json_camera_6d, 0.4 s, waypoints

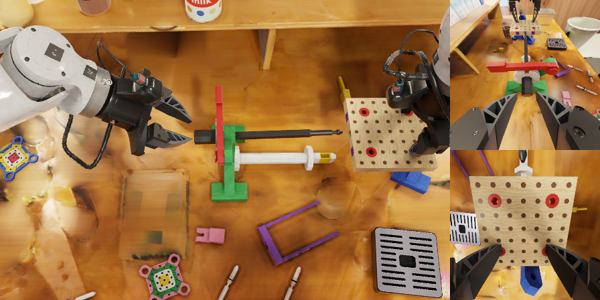R 334 -36 723, 1 43 90, -1 -90 43, 72. L -70 -36 708, 72 27 64, 2 91 -41, 44. Camera 784, 0 -42 -91
{"right": {"position": [0.334, -0.036, 0.723], "rotation": [-1.000, 0.014, -0.001, -0.013, -0.905, 0.426], "gripper": 0.072}, "left": {"position": [-0.070, -0.036, 0.708], "rotation": [0.698, -0.303, -0.649, 0.016, 0.912, -0.409], "gripper": 0.044}}

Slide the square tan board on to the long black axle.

{"right": {"position": [0.334, -0.036, 0.723], "rotation": [-1.000, 0.015, -0.001, -0.014, -0.905, 0.425], "gripper": 0.032}, "left": {"position": [-0.038, -0.024, 0.733], "rotation": [0.692, -0.309, -0.653, 0.020, 0.912, -0.410], "gripper": 0.043}}
